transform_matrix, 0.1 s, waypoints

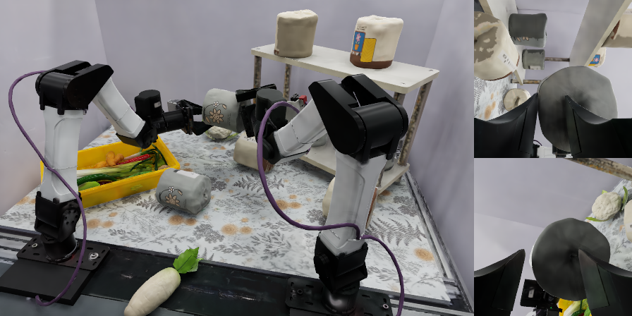R 395 -42 255, 96 28 6, 12 -22 -97, 74. L 430 60 193, 63 -77 1, 6 6 100, 34. Camera -446 -198 597, 84 18 -52, 21 -98 0
right matrix: 0.254 0.124 0.959 0.395 -0.936 -0.219 0.276 -0.042 0.244 -0.968 0.061 0.255; gripper: 0.074
left matrix: 0.772 0.056 0.634 0.430 0.631 0.061 -0.774 0.060 -0.082 0.997 0.012 0.193; gripper: 0.034

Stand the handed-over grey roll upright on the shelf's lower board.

right matrix: 0.269 0.140 0.953 0.396 -0.927 -0.230 0.295 -0.034 0.260 -0.963 0.068 0.262; gripper: 0.070
left matrix: 0.786 0.063 0.616 0.428 0.613 0.055 -0.788 0.059 -0.084 0.996 0.005 0.193; gripper: 0.000
